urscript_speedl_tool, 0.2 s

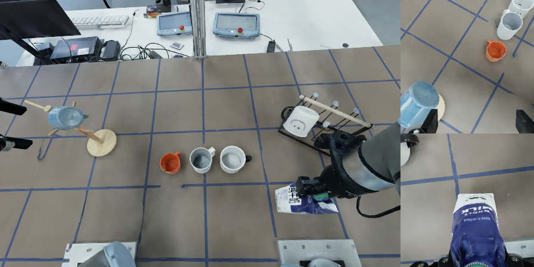R 272 492 37, -6 98 -17, 100 5 -9, 45. L -374 294 155, 29 94 17, 52 0 -85, 87. Camera 697, -4 91 41, 100 5 0

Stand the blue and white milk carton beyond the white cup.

speedl(in_tool([0.162, -0.056, -0.078, 0.00, 0.00, 0.00]), a=5) # right
rq_move(240) # right
speedl(in_tool([0.000, 0.000, 0.000, 0.00, 0.00, 0.00]), a=5) # left
rq_move(1) # left
